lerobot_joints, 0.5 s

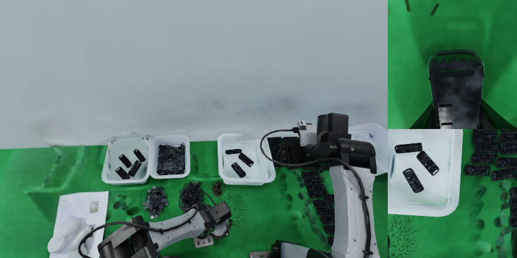R joints -13 76 99 -84 -6 -10, 274 -273 306, 49 1 -87, -1 -100 -1, 98. L joints -62 83 41 -49 0 20, 99 48 16, 0 1 -100, -99 -14 0, 31. Camera -55 77 884, 62 -2 -78, -4 -100 -1
{"right_j1.pos": -12.7, "right_j2.pos": 76.2, "right_j3.pos": 98.6, "right_j4.pos": -83.6, "right_j5.pos": -6.3, "right_j6.pos": -10.4, "right_grip.pos": 100, "left_j1.pos": -61.8, "left_j2.pos": 82.6, "left_j3.pos": 41.1, "left_j4.pos": -48.9, "left_j5.pos": 0.0, "left_j6.pos": 20.2, "left_grip.pos": 32}

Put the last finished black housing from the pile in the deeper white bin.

{"right_j1.pos": -12.7, "right_j2.pos": 76.2, "right_j3.pos": 98.6, "right_j4.pos": -83.6, "right_j5.pos": -6.3, "right_j6.pos": -10.4, "right_grip.pos": 100, "left_j1.pos": -58.4, "left_j2.pos": 63.4, "left_j3.pos": 46.1, "left_j4.pos": -42.9, "left_j5.pos": 4.2, "left_j6.pos": 22.9, "left_grip.pos": 0}
